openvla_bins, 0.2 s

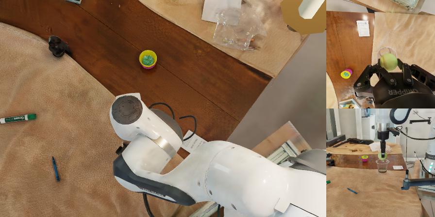R -76 98 1257, 1 28 96, -58 78 -22, 63. Camera 1393, 0 -28 -96

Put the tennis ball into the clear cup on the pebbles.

128 132 142 128 128 128 63
